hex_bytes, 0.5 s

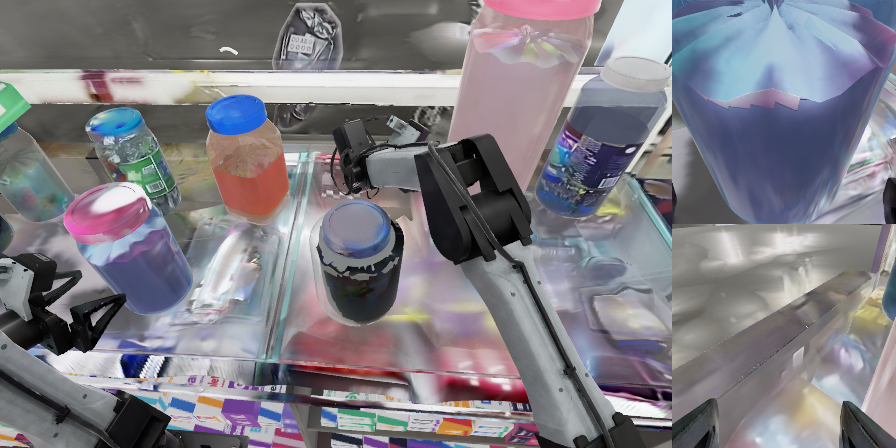R 169 483 644, 80 21 56, 57 1 -82, 61. L -386 457 313, 42 33 84, 89 0 -45, 98. Camera 568, -3 72 69, 100 4 0

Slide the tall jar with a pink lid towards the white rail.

7C28848ED79D7FF7E46308008008007FD7F8801000
